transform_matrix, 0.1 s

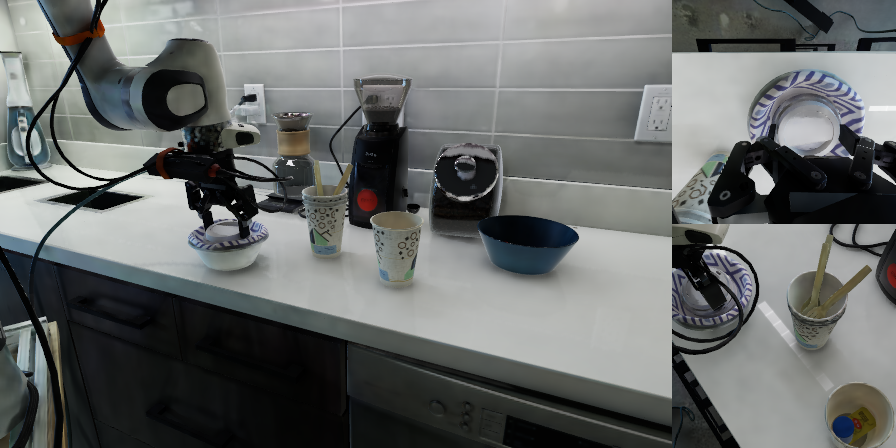R 397 204 61, 10 6 -99, -51 86 0, 84. Camera 158 -575 357, 50 80 -34, 84 -54 -2
matrix: -0.855 -0.509 0.097 0.397 -0.506 0.861 0.058 0.204 -0.113 0.000 -0.994 0.061; gripper: 0.084

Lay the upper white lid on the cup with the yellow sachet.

matrix: -0.855 -0.509 0.099 0.396 -0.505 0.861 0.059 0.204 -0.116 0.001 -0.993 0.064; gripper: 0.060
